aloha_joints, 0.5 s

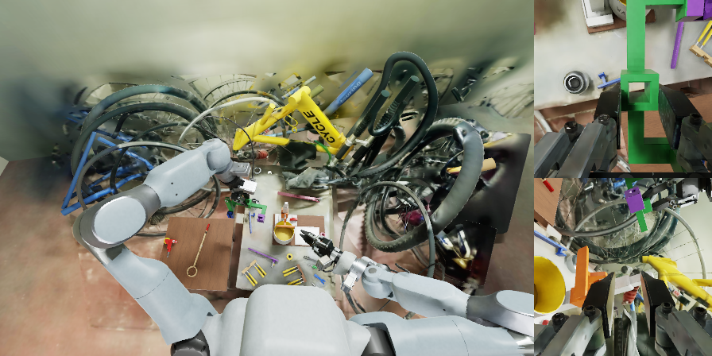R joints -96 -17 11 137 -14 5 36, 326 -81 245, 57 80 -17, 37 -7 93, 22. L joints 103 61 -57 -93 -71 9 65, 439 140 257, -16 -28 -95, -98 18 11, 26. Camera 79 34 1187, 46 3 -89, 5 -100 -1
[1.806, 1.062, -0.991, -1.617, -1.231, 0.153, 1.128, 0.26, -1.670, -0.295, 0.186, 2.388, -0.243, 0.082, 0.636, 0.22]

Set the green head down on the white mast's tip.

[1.801, 1.158, -1.083, -1.609, -1.328, 0.247, 1.093, 0.00, -1.670, -0.295, 0.186, 2.388, -0.243, 0.082, 0.636, 0.24]
